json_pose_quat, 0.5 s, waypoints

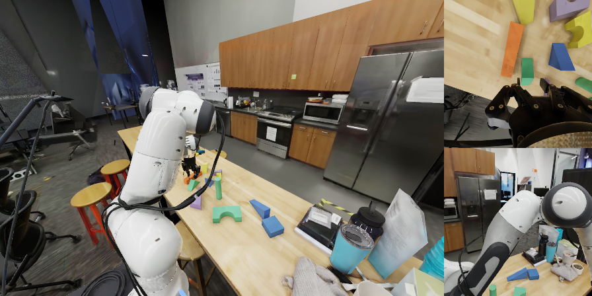R 491 297 85, -1 1 -100, 8 -100 -1, 56. Camera -103 -315 688, 77 47 -44, 50 -86 -5
{"arm": {"position": [0.491, 0.297, 0.085], "rotation": [0.005, -0.999, -0.042, 0.003], "gripper": 0.056}}

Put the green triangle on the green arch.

{"arm": {"position": [0.493, 0.299, 0.042], "rotation": [0.000, -0.999, -0.039, 0.000]}}
